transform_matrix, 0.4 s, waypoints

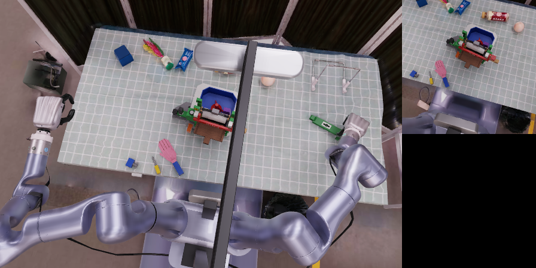R 453 -518 58, 18 34 -92, 89 -46 0, 45, tips -31 91 118, -48 126 139, -41 79 80, -55 82 68, -71 77 58. L 319 500 283, 50 -41 -76, 85 7 52, 18, tips 8 102 116, 30 114 146, 33 77 94, 46 80 80, 63 78 73. Camera 20 15 1177, 28 4 -96, 14 -99 0
right matrix: 0.423 0.888 0.178 0.453 0.822 -0.459 0.338 -0.518 0.382 0.003 -0.924 0.058; gripper: 0.045; thumb: -0.031 0.091 0.118; index: -0.048 0.126 0.139; middle: -0.041 0.079 0.080; ring: -0.055 0.082 0.068; little: -0.071 0.077 0.058
left matrix: 0.164 0.852 0.497 0.319 0.908 0.066 -0.413 0.500 -0.385 0.519 -0.763 0.283; gripper: 0.018; thumb: 0.008 0.102 0.116; index: 0.030 0.114 0.146; middle: 0.033 0.077 0.094; ring: 0.046 0.080 0.080; little: 0.063 0.078 0.073

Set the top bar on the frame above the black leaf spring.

right matrix: 0.424 0.888 0.178 0.460 0.822 -0.459 0.337 -0.504 0.381 0.003 -0.924 0.021; gripper: 0.052; thumb: -0.031 0.091 0.117
left matrix: 0.163 0.852 0.498 0.319 0.909 0.067 -0.412 0.500 -0.384 0.520 -0.763 0.283; gripper: 0.024
